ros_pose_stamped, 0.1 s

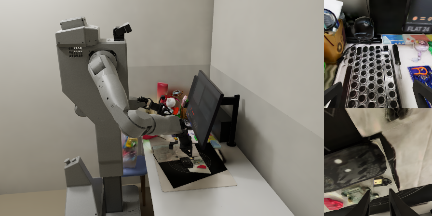R 488 -263 45, 36 4 -93, 26 96 14, 23. L 440 235 131, 92 -3 -38, -2 -100 2, 89. Camera 113 -1745 893, 13 93 -34, 99 -14 0
right_pose: {position: {x: 0.4877, y: -0.2628, z: 0.0447}, orientation: {x: 0.142, y: 0.972, z: 0.044, w: 0.179}}
right_gripper: {position: 0.0233}
left_pose: {position: {x: 0.4402, y: 0.2350, z: 0.1313}, orientation: {x: 0.832, y: -0.002, z: 0.555, w: 0.015}}
left_gripper: {position: 0.0892}

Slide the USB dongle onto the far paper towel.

right_pose: {position: {x: 0.4874, y: -0.2700, z: 0.0416}, orientation: {x: 0.097, y: 0.972, z: 0.048, w: 0.207}}
right_gripper: {position: 0.0235}
left_gripper: {position: 0.0898}
